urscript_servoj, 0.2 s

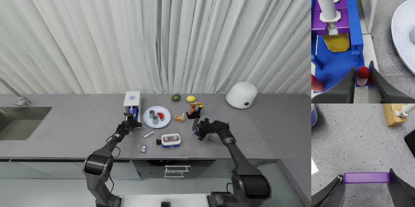R joints -1 84 -68 21 51 -75, 359 -240 101, 45 23 -87, 84 -45 31, 49. L joints -11 101 -68 0 11 -4, 477 196 50, 73 -12 -68, -16 -99 0, 14. Camera -64 31 822, 69 0 -73, -2 -100 -2
servoj([-0.0223, 1.4718, -1.1871, 0.3636, 0.8980, -1.3106]) # right
rq_move(128) # right
servoj([-0.1898, 1.7649, -1.1886, -0.0055, 0.1963, -0.0621]) # left
rq_move(218) # left

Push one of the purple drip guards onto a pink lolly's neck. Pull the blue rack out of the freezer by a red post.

servoj([0.0998, 1.4043, -1.1325, 0.1896, 0.8800, -1.3058]) # right
rq_move(237) # right
servoj([-0.2035, 1.7100, -1.0938, 0.0522, 0.1927, -0.1256]) # left
rq_move(255) # left
